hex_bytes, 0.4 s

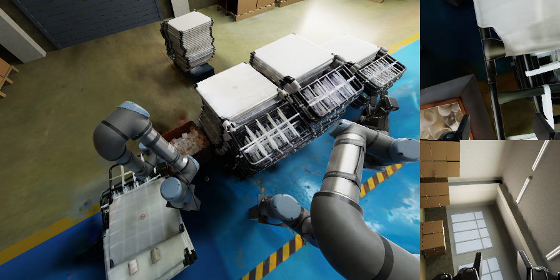R 686 476 468, 32 -32 89, -5 -94 -33, 43. L -506 1101 439, -1 100 -3, -97 -2 -26, 70. Camera 1587, -7 86 51, 100 8 0

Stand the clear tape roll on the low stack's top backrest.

80080080080080080084670B23F7ED8167E28C0342
